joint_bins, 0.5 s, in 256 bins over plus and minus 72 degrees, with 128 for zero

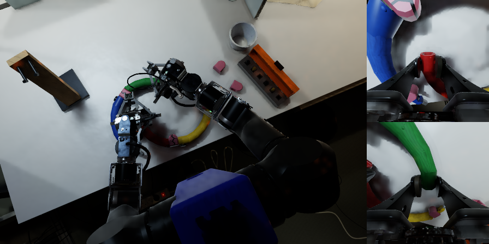R joints 37 2 -36 46 20 8 -64, 364 -46 40, 15 9 -99, 54 -84 0, 30. L joints -16 -7 28 70 -16 9 64, 303 93 20, 24 -7 -97, -24 -97 1, 30. Camera 93 12 919, 14 -6 -99, -41 -91 0

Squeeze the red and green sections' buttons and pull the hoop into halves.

130 126 127 116 127 130 137 0 128 128 128 128 128 128 128 0
